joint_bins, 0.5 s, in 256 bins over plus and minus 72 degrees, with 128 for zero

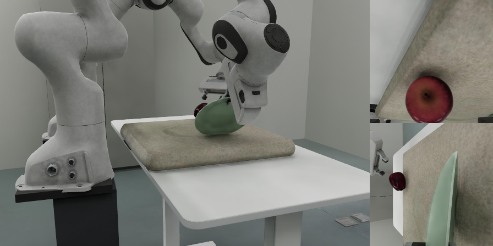R joints -64 9 55 -145 57 120 -9, 413 -179 179, -4 82 -58, 2 -57 -82, 8. L joints -4 41 14 -93 -27 84 32, 522 245 133, -63 -43 -64, 56 -83 1, 77. Camera 18 -1091 302, 27 94 -19, 96 -27 -1

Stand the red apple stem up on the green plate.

128 128 128 128 128 128 128 0 126 124 128 115 125 138 126 255
